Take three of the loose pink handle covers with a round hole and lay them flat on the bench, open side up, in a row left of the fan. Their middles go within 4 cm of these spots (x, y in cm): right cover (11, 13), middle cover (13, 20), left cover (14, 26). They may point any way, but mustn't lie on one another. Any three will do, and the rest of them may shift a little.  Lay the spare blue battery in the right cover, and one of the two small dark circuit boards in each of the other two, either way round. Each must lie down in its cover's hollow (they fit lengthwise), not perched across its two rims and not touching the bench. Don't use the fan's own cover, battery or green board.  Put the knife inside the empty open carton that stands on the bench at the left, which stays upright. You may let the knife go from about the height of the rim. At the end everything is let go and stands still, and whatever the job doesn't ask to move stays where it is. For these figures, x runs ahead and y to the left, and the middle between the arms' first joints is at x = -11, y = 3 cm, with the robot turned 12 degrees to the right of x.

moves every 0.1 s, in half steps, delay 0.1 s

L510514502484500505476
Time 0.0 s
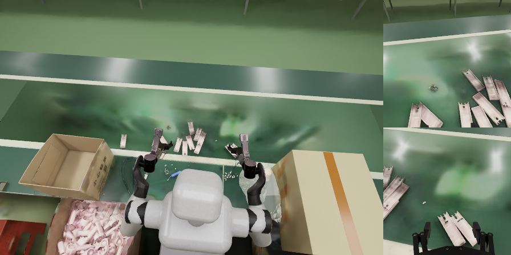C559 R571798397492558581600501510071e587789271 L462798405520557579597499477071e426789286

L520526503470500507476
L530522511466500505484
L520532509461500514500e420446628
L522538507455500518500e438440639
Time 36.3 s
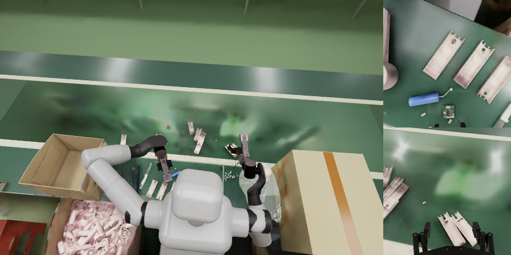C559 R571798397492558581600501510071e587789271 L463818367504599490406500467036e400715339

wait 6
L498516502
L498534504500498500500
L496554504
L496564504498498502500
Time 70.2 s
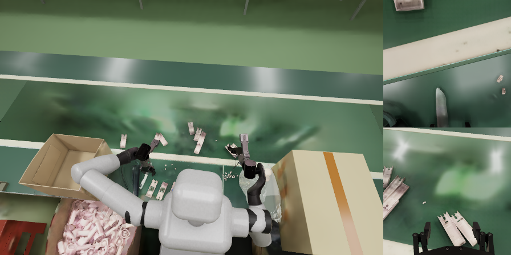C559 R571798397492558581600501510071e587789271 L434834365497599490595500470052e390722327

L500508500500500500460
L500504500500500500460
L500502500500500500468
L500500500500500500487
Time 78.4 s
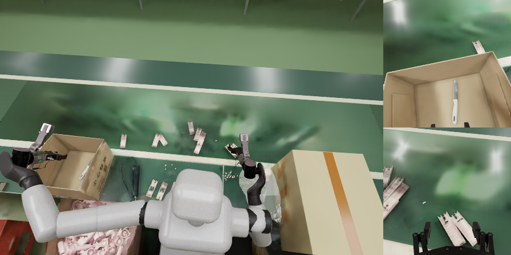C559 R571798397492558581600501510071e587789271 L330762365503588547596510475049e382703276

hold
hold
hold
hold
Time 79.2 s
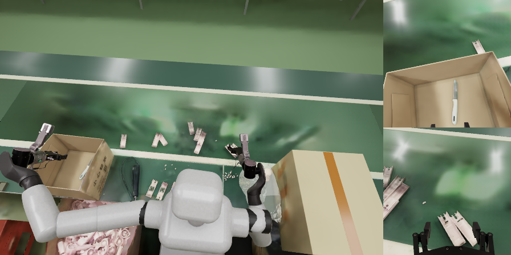C559 R571798397492558581600501510071e587789271 L330762365503588547596510475049e382703276

done
